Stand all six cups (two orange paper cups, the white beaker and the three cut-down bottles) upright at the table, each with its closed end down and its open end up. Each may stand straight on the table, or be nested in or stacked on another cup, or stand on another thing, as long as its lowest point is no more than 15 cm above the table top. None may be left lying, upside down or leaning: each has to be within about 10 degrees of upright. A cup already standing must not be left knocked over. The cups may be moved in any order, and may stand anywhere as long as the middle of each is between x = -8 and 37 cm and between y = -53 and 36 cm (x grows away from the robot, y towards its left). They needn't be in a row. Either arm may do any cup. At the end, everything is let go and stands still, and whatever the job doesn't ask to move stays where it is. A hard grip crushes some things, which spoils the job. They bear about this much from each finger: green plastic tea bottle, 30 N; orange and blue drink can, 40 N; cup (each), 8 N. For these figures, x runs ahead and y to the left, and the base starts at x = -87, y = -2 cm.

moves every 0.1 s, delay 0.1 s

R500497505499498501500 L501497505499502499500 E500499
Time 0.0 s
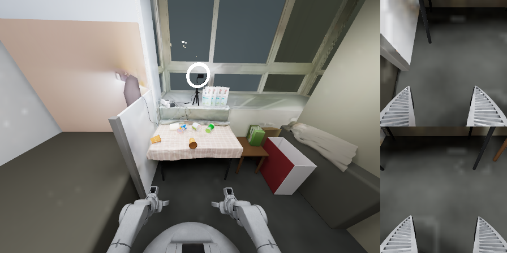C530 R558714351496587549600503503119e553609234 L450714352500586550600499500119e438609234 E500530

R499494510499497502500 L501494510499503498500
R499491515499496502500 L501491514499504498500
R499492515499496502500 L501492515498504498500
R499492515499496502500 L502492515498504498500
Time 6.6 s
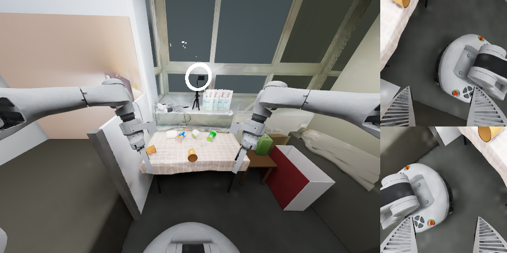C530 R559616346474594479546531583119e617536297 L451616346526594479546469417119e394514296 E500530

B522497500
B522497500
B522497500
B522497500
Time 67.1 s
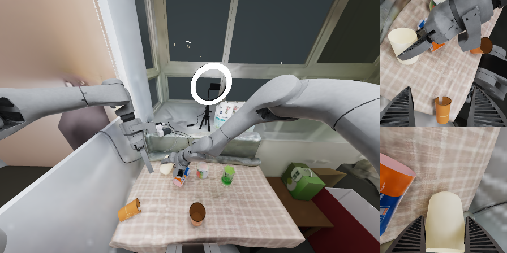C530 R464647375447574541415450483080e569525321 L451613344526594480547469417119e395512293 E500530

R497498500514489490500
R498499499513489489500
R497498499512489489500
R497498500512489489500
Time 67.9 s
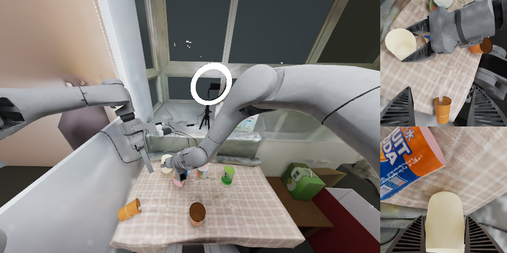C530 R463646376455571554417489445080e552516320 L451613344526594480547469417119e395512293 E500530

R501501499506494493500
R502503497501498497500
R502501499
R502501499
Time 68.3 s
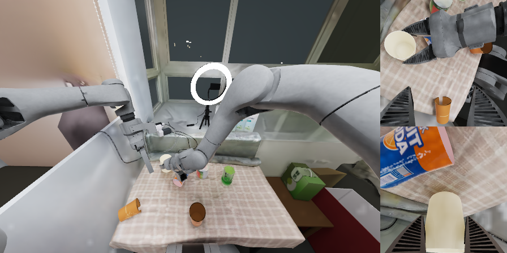C530 R463645376456570557421500439080e550516320 L451613344526594480547469417119e395512293 E500530

R502501499
R502501499
R501501499
hold
hold
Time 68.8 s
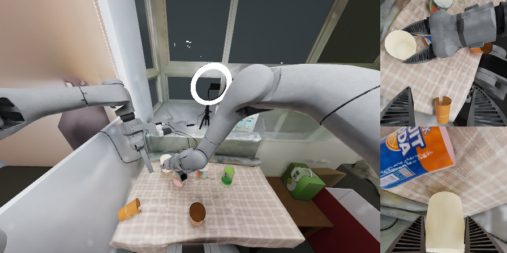C530 R463645376457570557421500439080e550516320 L451613344526594480547469417119e395512293 E500530

hold
R500506499
R500512499
R500514499500501500500
R499512499e511522504
R499512499e515523504
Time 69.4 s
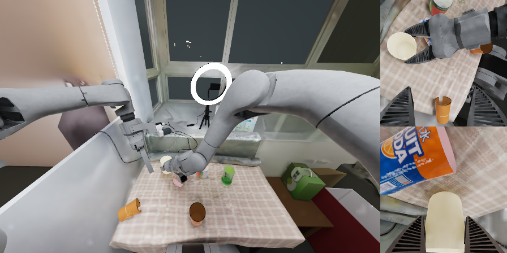C530 R463649376457570557421501438080e550519320 L451613344526594480547469417119e395512293 E500530

R503513499
R501511499
R499506499500501501534
R500503499500500501534e505506501
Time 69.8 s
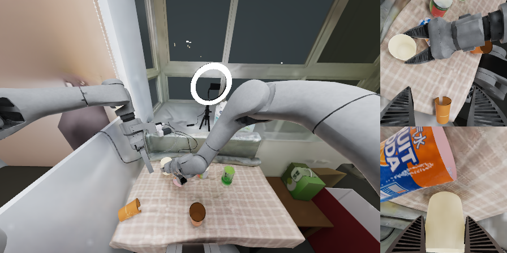C530 R463652376457570557421501439087e553525321 L451613344526594480547469417119e395512293 E500530

R500501499500500500519e505504501
R501502499
R500502498
R500502499
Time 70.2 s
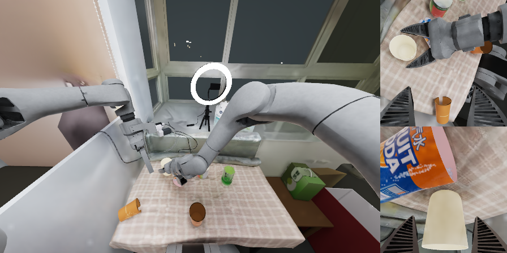C530 R463652376457570558421501439112e554526321 L451613344526594480547469417119e395512293 E500530

hold
R502491496
R505481492
R508469491
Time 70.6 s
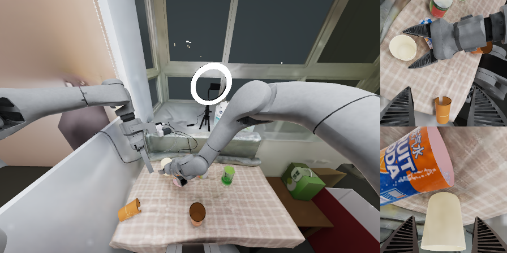C530 R464652373457570557421501439112e555524321 L451613344526594480547469417119e395512293 E500530

R510462491
R511458491e518466497
R512458491e519466495
R519466492499508499488
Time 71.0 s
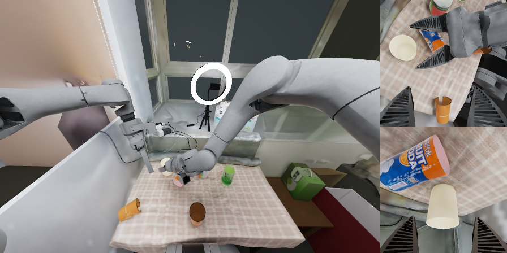C530 R468638368457570557421500439112e559513320 L451613344526594480547469417119e395512293 E500530

R524473495498516497488
R527477495498519497493
R527478494498518497500
R526478494498518497500
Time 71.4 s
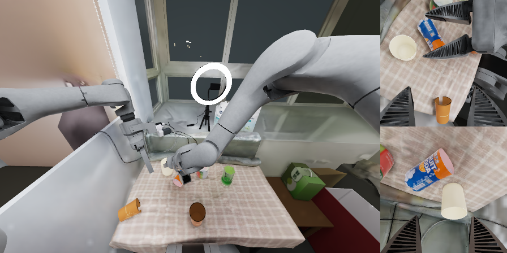C530 R477629365472574562410502457099e561505319 L451613344526594480547469417119e395512293 E500530

R526477495498519497500
R526478495498519497500
R526478494497519496500
R526478494497519496500
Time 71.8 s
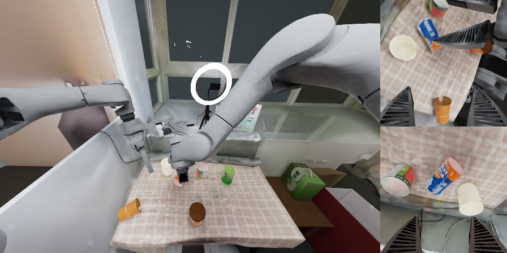C530 R488621361493577563402505483099e560502318 L451613344526594480547469417119e395512293 E500530

R526478496498519497500
R516486499500511499500e492487495
R505493502501503500500e494488495
R500496503
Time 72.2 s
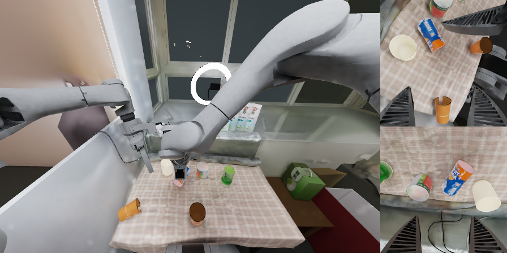C530 R496615359508579560400509502099e558500316 L451613344526594480547469417119e395512293 E500530

R500498501
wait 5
R498507503499503501500e497508503
R492525507498511505500e488528508
R486548509497519509500e478553512
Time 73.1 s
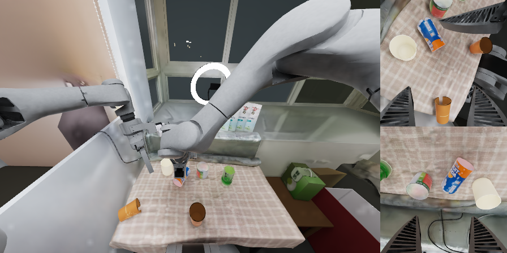C530 R495616361509579561400507506099e556502316 L451613344526594480547469417119e395512293 E500530

R484566503496524510500e472572511
R488573493496526509500e470578504
R493567484496524507500e473569497
R497547483497516504500e482547495
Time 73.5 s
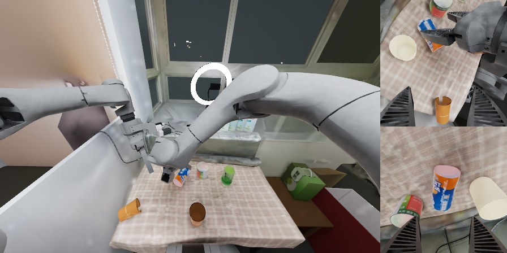C530 R490638363517583554408495538099e547524319 L451613344526594480547469417119e395512293 E500530

R498523489498506502500e492522497
R500508495
R500502499
R501502499
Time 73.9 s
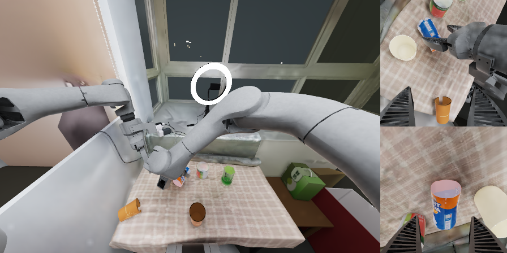C530 R490646360520584550412493547099e543534318 L451613344526594480547469417119e395512293 E500530

R501502499
R501502499
R500502499
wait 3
R499504500
R499508500
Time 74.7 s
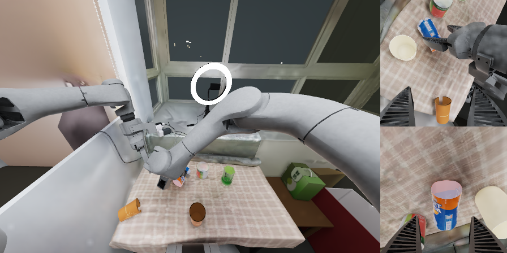C530 R490647360520584550412493547099e543534318 L451613344526594480547469417119e395512293 E500530

R498510499
R498510500
R497509501
R497506501
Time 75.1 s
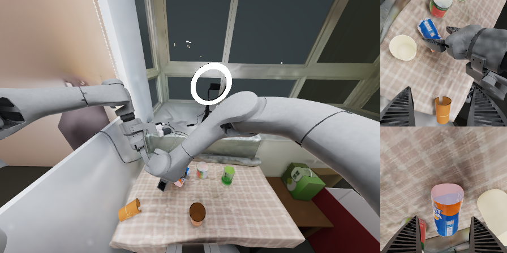C530 R490651360520584550412493547099e542537318 L451613344526594480547469417119e395512293 E500530

R497506500
R498506501
R498506501500500500500
R497505501
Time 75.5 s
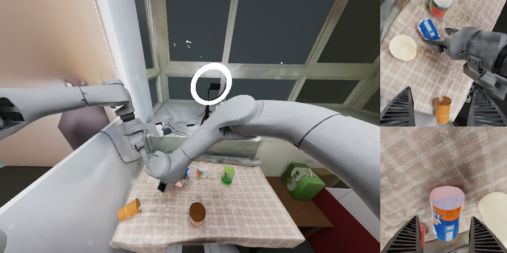C530 R490653360520584550412493548099e542539317 L451613344526594480547469417119e395512293 E500530

R497505500
R498505500
R498504501
R498504501
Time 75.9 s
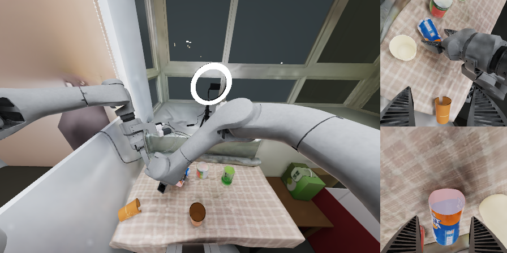C530 R489655360521584549412494548099e541541317 L451613344526594480547469417119e395512293 E500530

R498503501
R498503500
R498502501
R498502501500500501479
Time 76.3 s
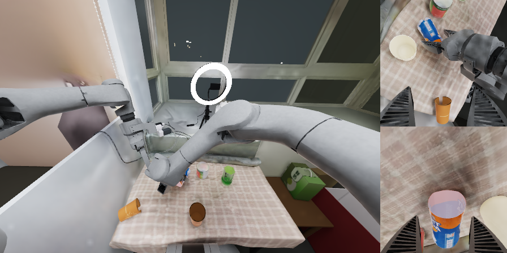C530 R489657360521585549412494548099e541542317 L451613344526594480547469417119e395512293 E500530

R498502501500500501479
R498502501501500500491
R498502501
R498502501e502507499
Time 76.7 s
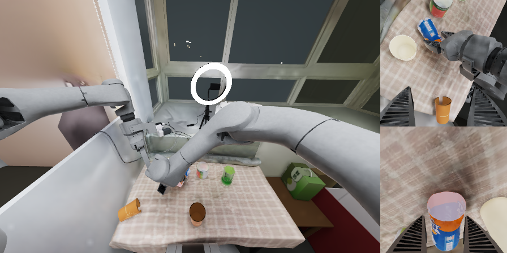C530 R489658360521585549412493548076e541543316 L451613344526594480547469417119e395512293 E500530

R499502502e503507500
R500503499
R499502500
R499502501
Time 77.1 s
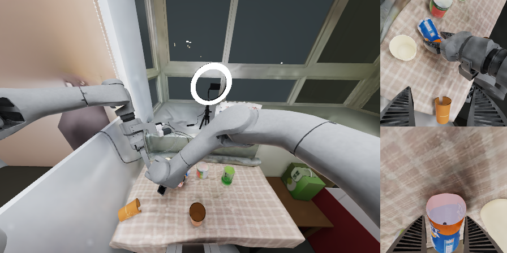C530 R489659360520584550412493548076e541545316 L451613344526594480547469417119e395512293 E500530

hold
hold
hold
hold
hold
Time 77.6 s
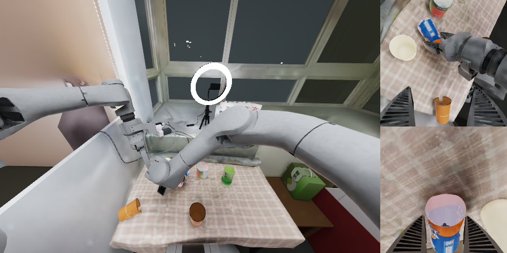C530 R489659361520584550413493548076e541545316 L451613344526594480547469417119e395512293 E500530

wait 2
R501500499499500500495
R501500499499500500495
R500499500500500500493
R499499500500500500493
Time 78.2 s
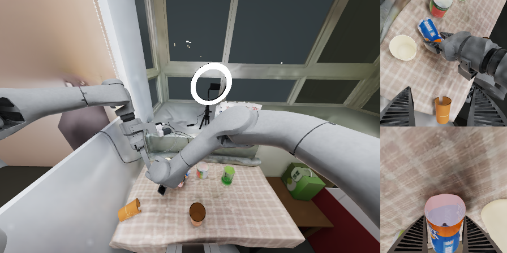C530 R489660361521584550412493548071e541545316 L451613344526594480547469417119e395512293 E500530

R499499500500500500494
R500499501500500501495
R500499501500500501507
hold
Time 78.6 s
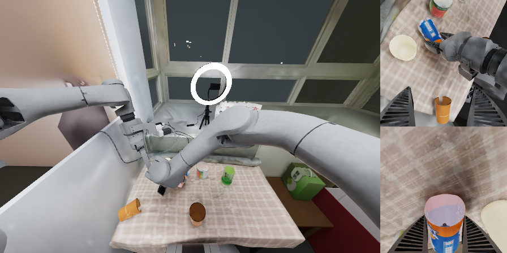C530 R489660360520585549412493548070e542545316 L451613344526594480547469417119e395512293 E500530

R499490501499501504500
R499480501498502509500
R503481502497505514500
R505487502495506517500
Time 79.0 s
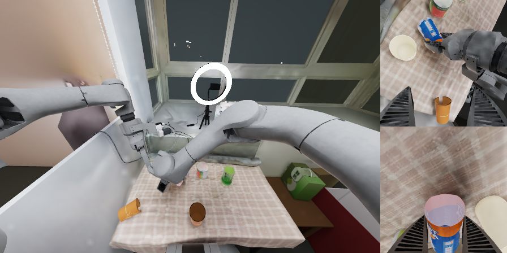C530 R487655360513587547414486549070e548542318 L451613344526594480547469417119e395512293 E500530

R508491500494506517500
R508494498493506517500
R508496496492506517500
R508497496491506517500
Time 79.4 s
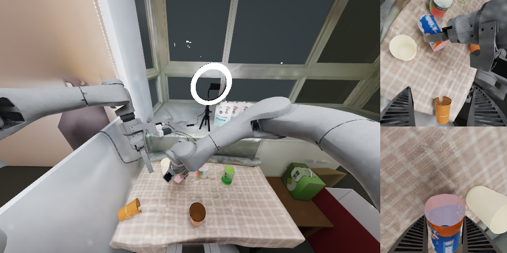C530 R488650361494591540423470557070e568542320 L451613344526594480547469417119e395512293 E500530

R509498495490506517500
R508499494490506516500
R508499495489506516500
R507498495489506516500
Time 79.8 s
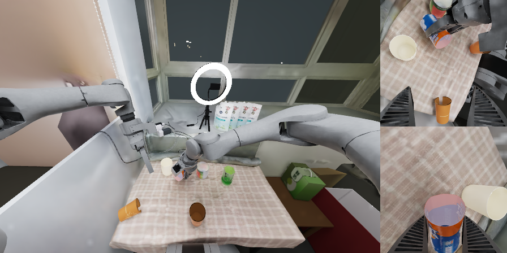C530 R489647360475592529436462567070e588547315 L451613344526594480547469417119e395512293 E500530

R508499495488506516500
R507499495488506515500
R507499496488506515500
R507499496487505515500
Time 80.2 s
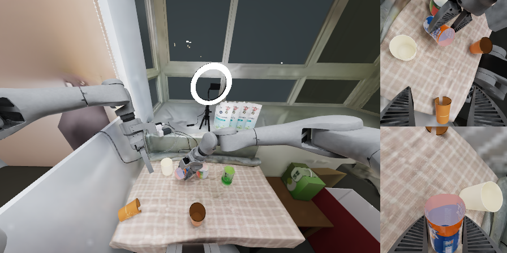C530 R491645358457589517450461577070e601551307 L451613344526594480547469417119e395512293 E500530

R507499497487505514500
R507499496486505513500
R506499495485504513500
R506499495485504513500
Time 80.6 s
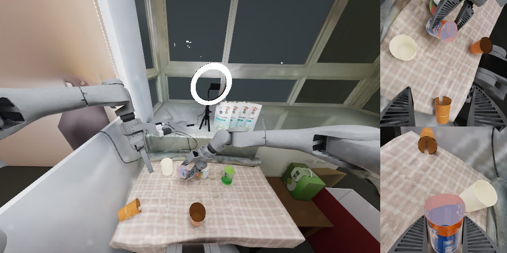C530 R492643358441581504462468587070e607555301 L451613344526594480547469417119e395512293 E500530

R506499495485504513500
R506499495485503512500
R505500496485503511500
R503499495484502512500
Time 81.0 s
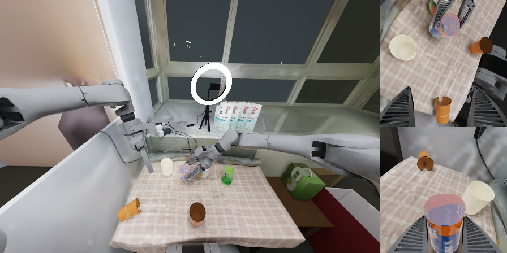C530 R495642357428569491472482594070e607560299 L451613344526594480547469417119e395512293 E500530

R503498495484502511500
R503498495484501511500
R501499496490500506500
R499503497497500502500
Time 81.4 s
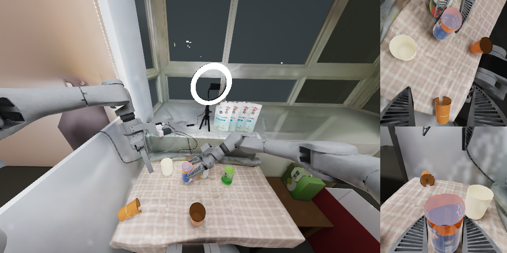C530 R496640356419555480475498597070e601567300 L451613344526594480547469417119e395512293 E500530

R498501498
hold
hold
hold
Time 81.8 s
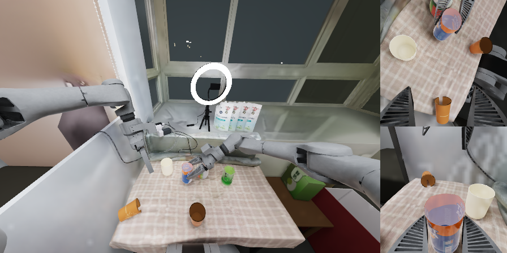C530 R496640355418554479475500597070e600568300 L451613344526594480547469417119e395512293 E500530

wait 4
R500505499
R499511499
R499516499
R500512499
R500511499
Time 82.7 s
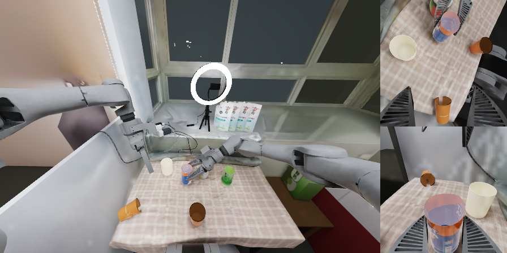C530 R495644355418553479475500597070e598570299 L451613344526594480547469417119e395512293 E500530

R501512499
R501509498500500499534
R501505498499500499534
R501503499500500499521
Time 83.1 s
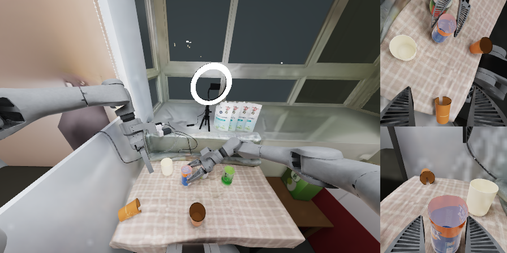C530 R495646355418553479475499597091e597572299 L451613344526594480547469417119e395512293 E500530

R502503499
R502503499
R502504500
R501503500
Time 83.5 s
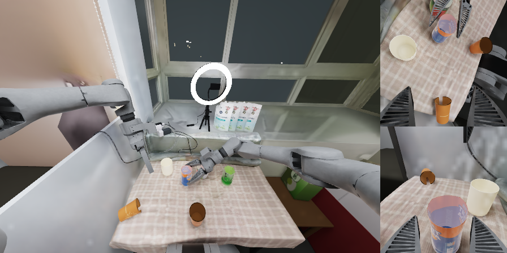C530 R495646355418553479475499597103e597571299 L451613344526594480547469417119e395512293 E500530

R501484500
R501466500
R501449503
R501442504e522465504
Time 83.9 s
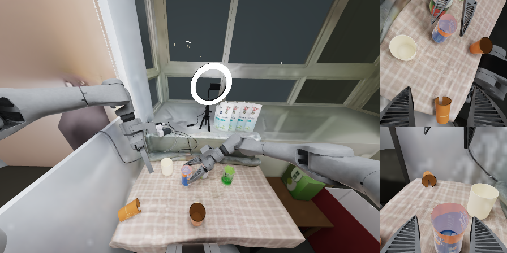C530 R495639353418554479475501597103e600567300 L451613344526594480547469417119e395512293 E500530

R482448503498495495500e495465523
R465456503496489490500
R452459499494486488500
R450460498494486488500
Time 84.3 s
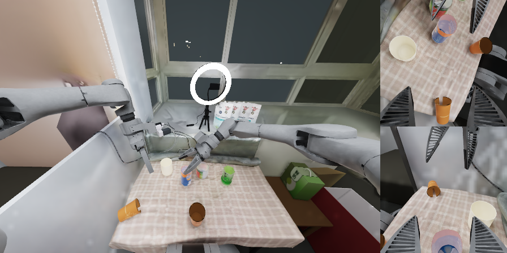C530 R488622353426560469467508594103e596556308 L451613344526594480547469417119e395512293 E500530

R466473499497492493500
R484487500500497499500
R498496499
R499497499e501495501
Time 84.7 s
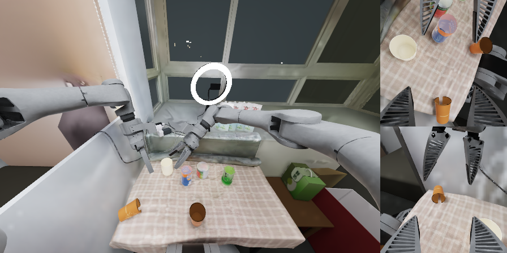C530 R477614353435564460460515590103e580550317 L451613344526594480547469417119e395512293 E500530

R499497499
R498496502
R499498500
hold
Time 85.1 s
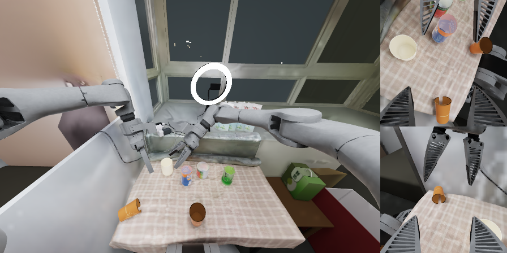C530 R477614353435564460459515590103e580549317 L451613344526594480547469417119e395512293 E500530

hold
hold
hold
L486487543511496504500e503495502
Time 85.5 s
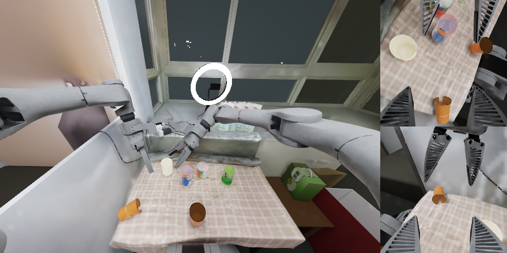C530 R477614353435564460459515590103e581549317 L451613344526594480547469417119e395511293 E500530

L457454617530489510500e508486504
L465459593524491508500e507488503
L472460567517492506500e506490503
L484477538510495504500e504495503
